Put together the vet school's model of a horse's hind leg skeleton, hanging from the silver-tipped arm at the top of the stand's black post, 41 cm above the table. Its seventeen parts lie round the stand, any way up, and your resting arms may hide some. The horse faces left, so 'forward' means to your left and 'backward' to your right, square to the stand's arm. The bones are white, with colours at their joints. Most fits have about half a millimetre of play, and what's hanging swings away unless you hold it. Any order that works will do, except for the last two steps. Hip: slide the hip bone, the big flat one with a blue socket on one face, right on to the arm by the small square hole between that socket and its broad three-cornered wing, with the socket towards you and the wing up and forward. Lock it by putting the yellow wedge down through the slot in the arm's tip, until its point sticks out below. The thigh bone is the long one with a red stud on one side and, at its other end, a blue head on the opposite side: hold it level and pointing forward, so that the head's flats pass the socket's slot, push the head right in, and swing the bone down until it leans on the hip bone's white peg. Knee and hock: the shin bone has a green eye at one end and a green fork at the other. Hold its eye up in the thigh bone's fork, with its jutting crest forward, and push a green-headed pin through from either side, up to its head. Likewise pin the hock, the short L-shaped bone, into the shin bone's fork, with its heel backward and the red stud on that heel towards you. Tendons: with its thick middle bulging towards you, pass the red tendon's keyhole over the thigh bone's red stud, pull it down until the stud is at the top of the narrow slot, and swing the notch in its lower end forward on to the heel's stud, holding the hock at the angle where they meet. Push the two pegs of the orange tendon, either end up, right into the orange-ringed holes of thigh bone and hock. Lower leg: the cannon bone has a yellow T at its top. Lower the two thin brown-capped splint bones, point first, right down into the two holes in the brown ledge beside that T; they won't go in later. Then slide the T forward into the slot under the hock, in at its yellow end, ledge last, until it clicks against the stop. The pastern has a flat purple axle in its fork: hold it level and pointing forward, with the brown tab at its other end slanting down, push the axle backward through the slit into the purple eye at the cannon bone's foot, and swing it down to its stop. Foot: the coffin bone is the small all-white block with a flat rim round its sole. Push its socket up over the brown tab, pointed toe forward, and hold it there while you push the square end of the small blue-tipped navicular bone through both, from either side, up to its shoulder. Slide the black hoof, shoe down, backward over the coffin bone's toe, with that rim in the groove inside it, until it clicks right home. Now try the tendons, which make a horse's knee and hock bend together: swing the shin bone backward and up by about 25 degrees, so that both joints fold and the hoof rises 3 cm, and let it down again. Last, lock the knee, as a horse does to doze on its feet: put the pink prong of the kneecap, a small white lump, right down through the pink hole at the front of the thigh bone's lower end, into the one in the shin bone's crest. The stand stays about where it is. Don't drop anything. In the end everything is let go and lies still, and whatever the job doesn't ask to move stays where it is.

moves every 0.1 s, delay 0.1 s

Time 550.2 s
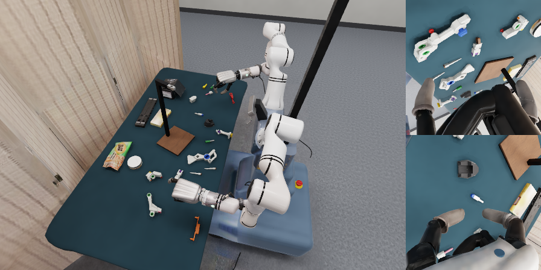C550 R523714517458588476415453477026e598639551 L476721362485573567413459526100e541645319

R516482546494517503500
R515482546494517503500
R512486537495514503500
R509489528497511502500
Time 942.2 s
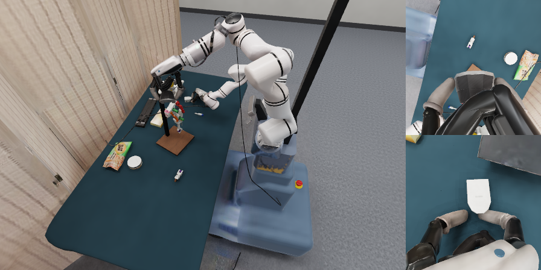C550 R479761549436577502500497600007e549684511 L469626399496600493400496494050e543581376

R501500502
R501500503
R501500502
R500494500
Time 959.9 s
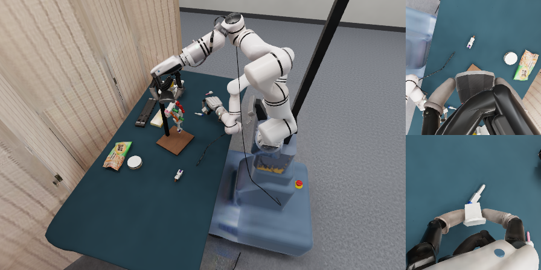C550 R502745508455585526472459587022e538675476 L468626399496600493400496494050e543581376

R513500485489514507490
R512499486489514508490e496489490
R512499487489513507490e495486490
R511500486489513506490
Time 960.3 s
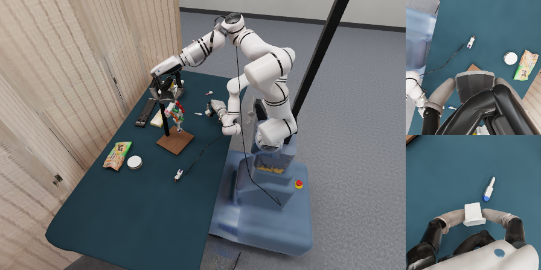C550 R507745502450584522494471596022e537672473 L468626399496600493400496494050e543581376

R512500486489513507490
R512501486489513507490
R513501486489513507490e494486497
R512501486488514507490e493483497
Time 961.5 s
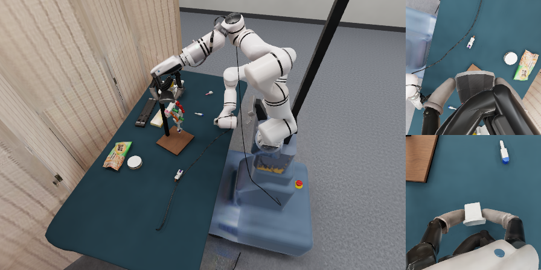C550 R520748487437576516543517589022e532662474 L468626399496600493400496494050e543581376

R501513500
R500507501
R500503501
hold
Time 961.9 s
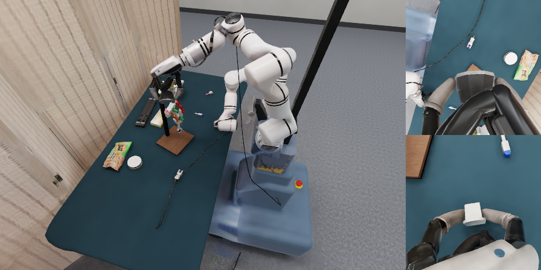C550 R520752487437576516543517589022e534665472 L468626399496600493400496494050e543581376

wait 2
R501505500501501501490
R501508500
R501509500501501501490
R499507500502502501490
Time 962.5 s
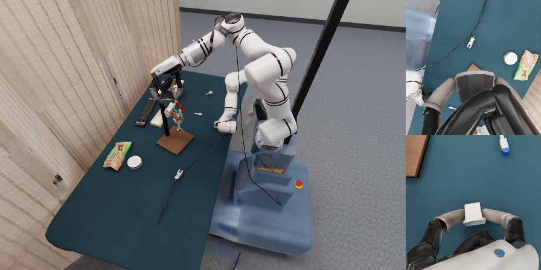C550 R520754487437575518544516588022e535666471 L468626399496600493400496494050e543581376

R500505499
R501503499
R501503499e500496494
R500504499e500496493
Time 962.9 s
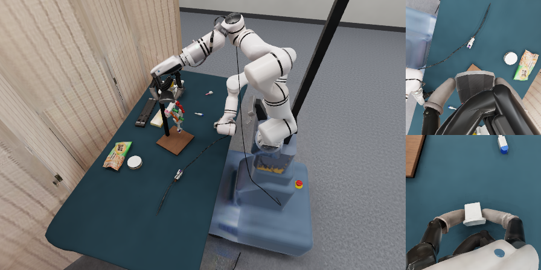C550 R520756487437575520546515588022e536668469 L468626399496600493400496494050e543581376

R499504499
R499502500
hold
hold
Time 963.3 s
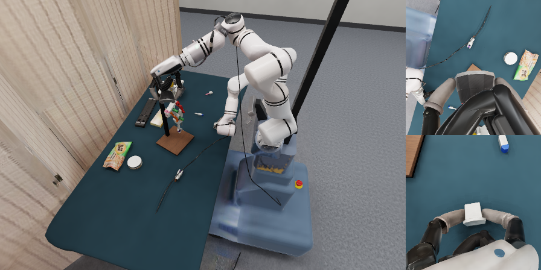C550 R520757487436575520545515588022e537668468 L468626399496600493400496494050e543581376

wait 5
R501501499500500500519
R501501499500500500519
R501501500499500500514
R500499501500500500505
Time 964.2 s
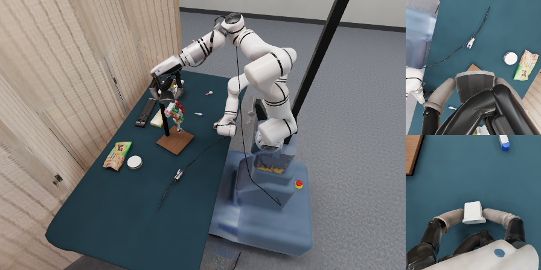C550 R520757487437575519545516588026e537668467 L468626399496600493400496494050e543581376

R498498502
R499499501
R504495499
R507491498
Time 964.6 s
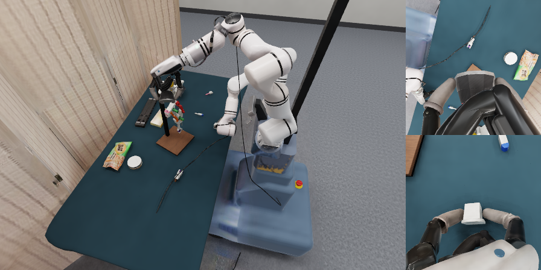C550 R520757487437575520546516588027e536668468 L468626399496600493400496494050e543581376

R513482496
R519476494
R513484495
R503495498
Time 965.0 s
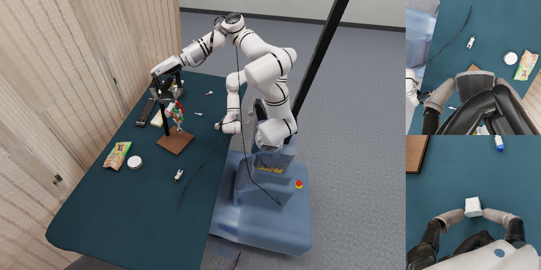C550 R526750485437575520545515588027e534664469 L468626399496600493400496494050e543581376

hold
hold
R504497499499506500500 L501499500
R509495498499511500500
R515493497498516500500
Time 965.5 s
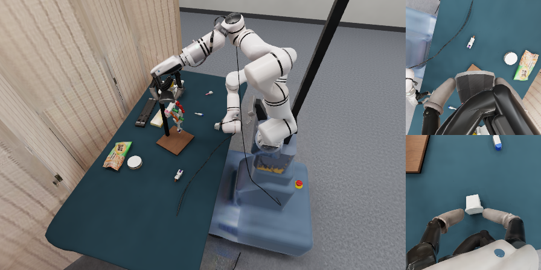C550 R527749485437575521547516587027e534663469 L469626399496600493400496494050e543581376

R517493497498519499500
R517492497498520499500
R516492497498521499500
R516493497497521499500
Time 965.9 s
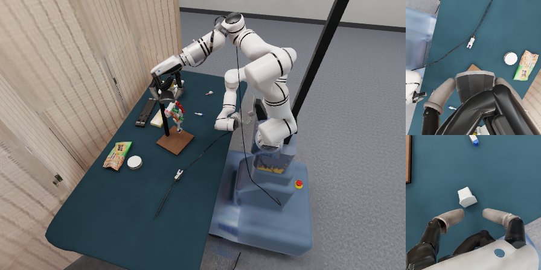C550 R534746483445576535570518569027e533662471 L469626399496600493400495494050e543581376

R514493497497520499500e495492511
R514494497497520499500e495492511
R512494497498520500500
R511495498498520499500
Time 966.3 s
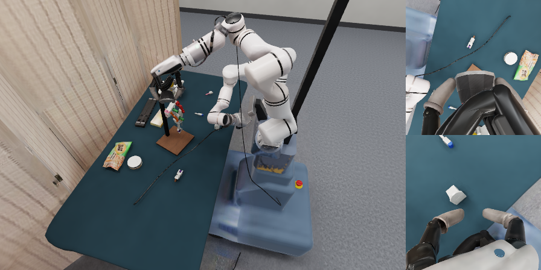C550 R539744482456578545585519549027e531660475 L469626399496600493400496494050e543581376

R510495498497520499500
R509494499497521499500
R508495498497520499500
R506495498497520499505
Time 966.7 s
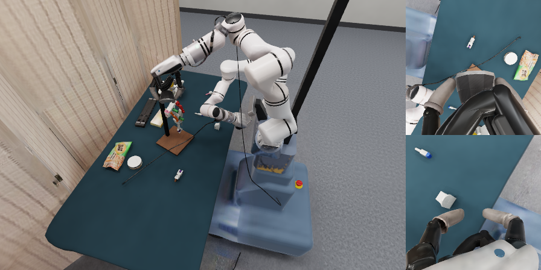C550 R543741481473580554596520520027e530659483 L469625399496600493400496494050e543581376

R506496499497521500505
R504496500498521500500
R503496499497520499500
R501496499497520499500
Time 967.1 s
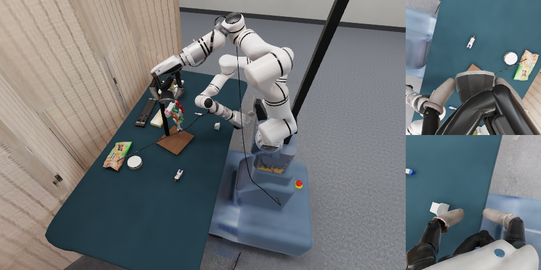C550 R545739481489582557598519491028e530658493 L469625399496600493400496494050e543581376

R500497501497521499500
R499497501498521500500
R498497501498520500500
R496498501497520499500
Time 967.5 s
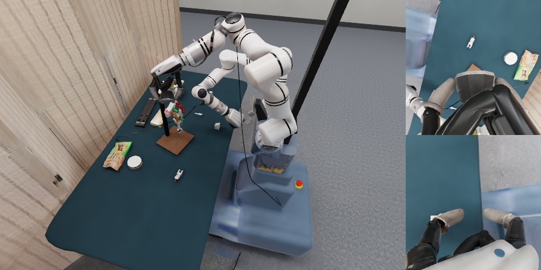C550 R545738481506583555591518464028e531658503 L469625399496600493400496494050e543581376

R495498502497520499500
R494498502498521500500
R493498502497521500500
R491499503497520500500
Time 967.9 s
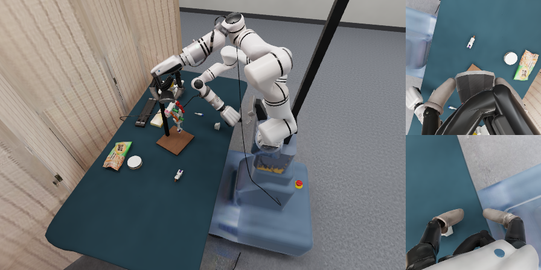C550 R543737482521585548578516439028e534658512 L469625399496600493400496494050e543581376

R490499503498520499500
R489500503498521499500
R488500503497521500500e513508519
R487500504497520500505
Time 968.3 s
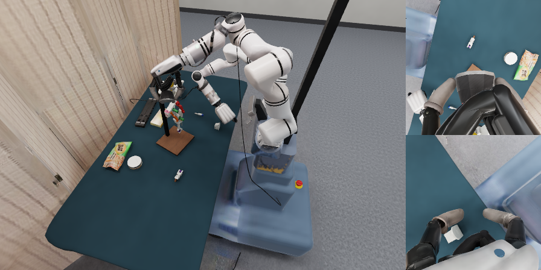C550 R539737483534586538558513419028e538659519 L469625399496600493400496494050e543581376

R487501505498520499505
R486501505498521499500
R485501504497521500500
R484502505498520500500
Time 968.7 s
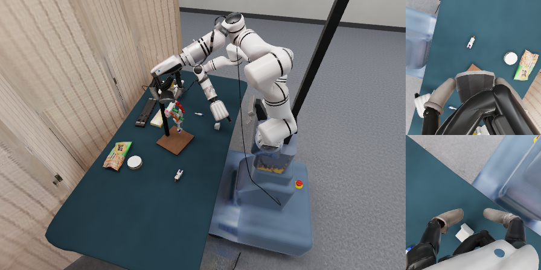C550 R533737484543587524533509406029e543662525 L469625399496600493400496494050e543581376

R484502505498520499500
R483502505497520500500
R482503505497521500500
R482504505498521499500
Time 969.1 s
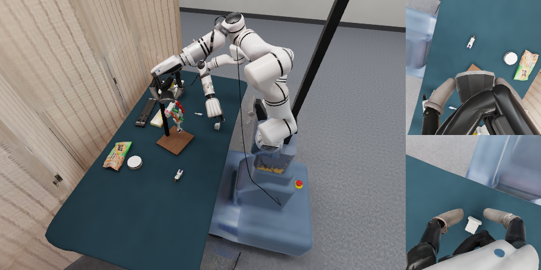C550 R527738486548587508506506400029e548663530 L469625399496600493400496494050e543581376

R482504505498520500500
R482504506498520500500
R482504506498521500500
R484504505498518500500
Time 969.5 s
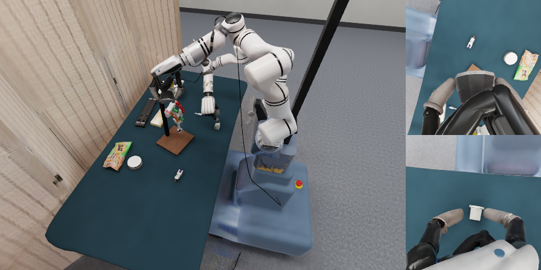C550 R520740488549587491477503403029e554666534 L469625399496600493400496494050e543581376

R487504505498515500500
R494510502499509500500
R500516500499503500500
R503517498e499515491
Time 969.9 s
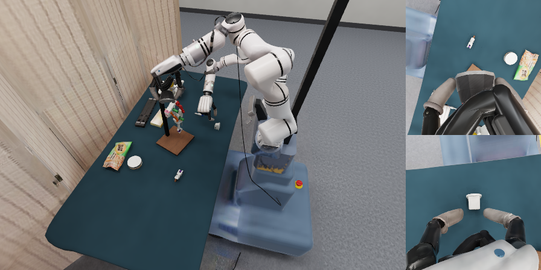C550 R516743489546587482461501408029e559668537 L469625399496600493400496494050e543581376

R504515498
R503510498
R502507498
R500503498
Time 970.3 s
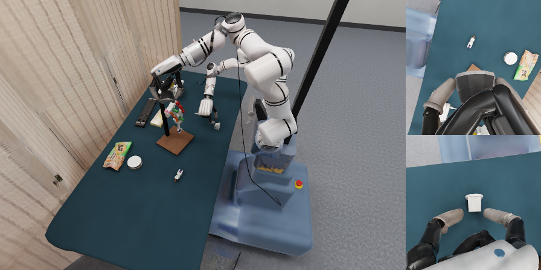C550 R517748489547586481461501408029e558672534 L469625399496600493400496494050e543581376

hold
hold
hold
R503506499
R505512498501499500500
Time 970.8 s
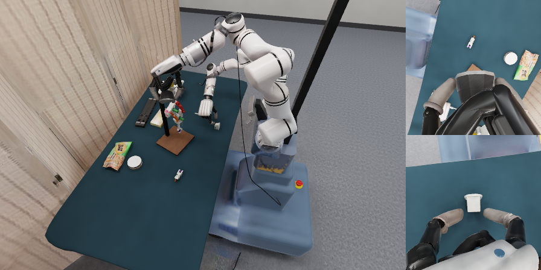C550 R517749489547586481461501408029e558673533 L469625399496600493400496494050e543581376

R506515497
R506516498501499500500
R507515498
R508513497
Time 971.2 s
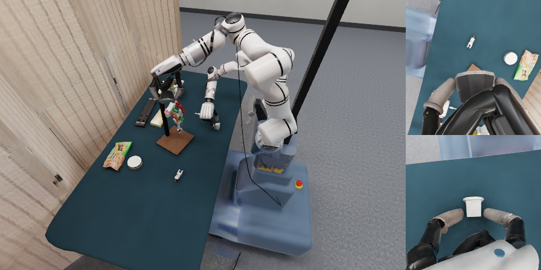C550 R519754488547587483463502407029e558675531 L469625399496600493400496494050e543581376

R505508499500500499466
R503504501500500499466
R500500500500500500484
R500500499500500500484
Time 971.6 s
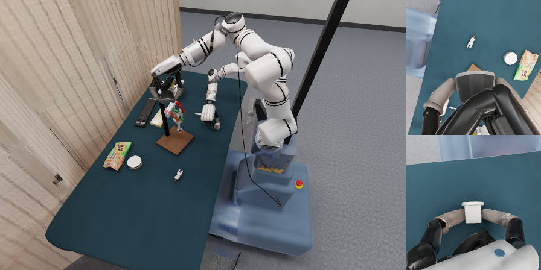C550 R520757487547587483463502407022e558677530 L469625399496600493400496494050e543581376

R501501500500500500484
R501495502
R501488501
R499472502
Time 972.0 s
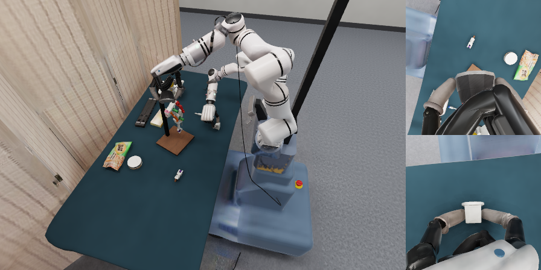C550 R520755486547586483463501407022e559676531 L469625399496600493400496494050e543581376

R499460502
R499473503
R498492503
hold
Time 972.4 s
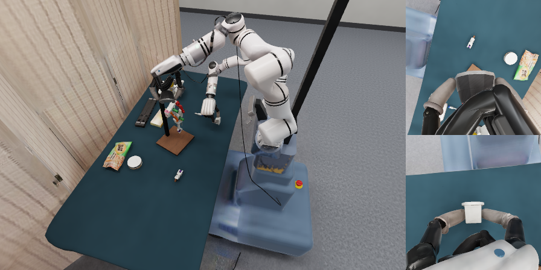C550 R520744487547587483463502407022e563670538 L469625399496600493400496494050e543581376

hold
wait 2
R499503506506502500490
R497507512512503500490
R495509522517503501490
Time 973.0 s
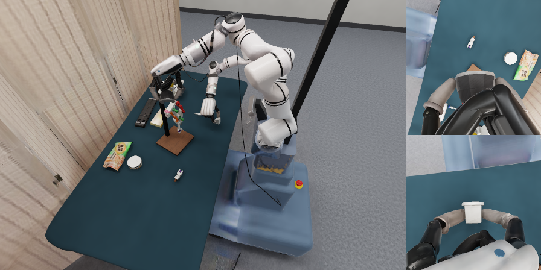C550 R520745488547587487462507408022e564668539 L469625399496600493400496494050e543581376

R495509526519502502490
R495507530520501503490
R495506532520501504490
R492502534520500506490
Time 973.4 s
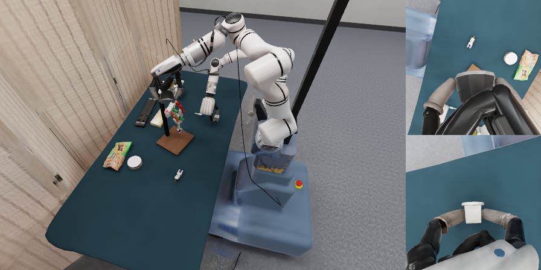C550 R519748498546589508458529414022e566660544 L469625399496600493400496494050e543581376

R491500534519498507490
R490497535519497508490
R489495534518497509490
R486493533518495510490e502479503
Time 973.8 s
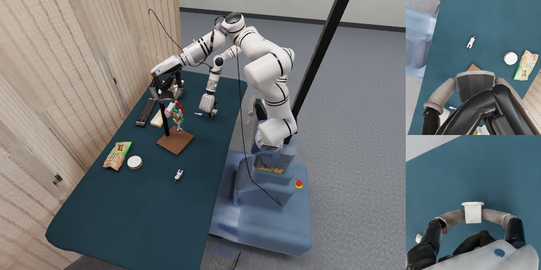C550 R516748511537587532456547423022e566649546 L469625399496600493400496494050e543581376

R485491532517494511490
R483489528516492512490
R482488526515492512490
R480488520514491513490
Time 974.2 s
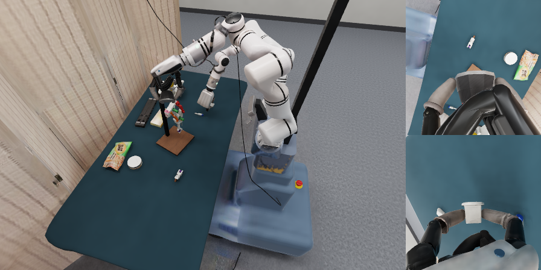C550 R510745523522582553454556432022e567641547 L469625399496600493400496494050e543581376

R479488517513489514490
R478488511511487515490
R479489508510488514490
R481491501508488514490
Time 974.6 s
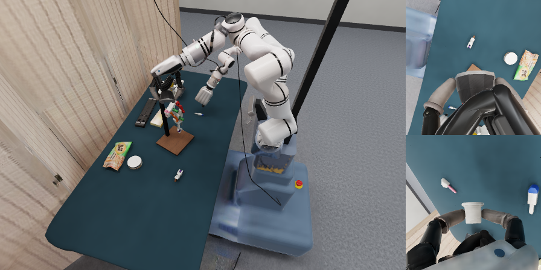C550 R502740528498574567452558434022e569639548 L469625399496600493400496494050e543581376

R481493494506488515490
R484495488504487514490
R485496484503487514490
R489499478501486514490
